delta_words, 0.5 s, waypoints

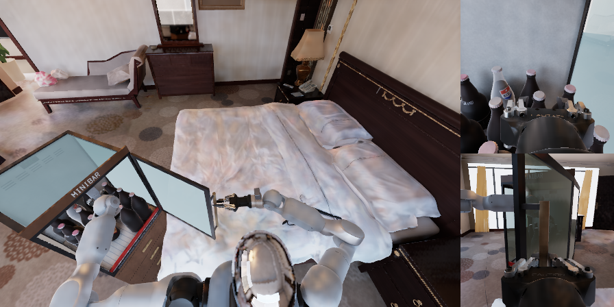R -72 841 456, -99 14 -1, -1 0 100, 17. L -765 909 542, -70 52 49, 57 -1 82, 56. Camera 1261, 1 72 70, 100 -1 0

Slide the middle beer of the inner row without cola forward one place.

R right 3 up 1 away 4 cw 1 close 17 L left 4 down 12 near 4 tipnear 2 tipright 1 open 1
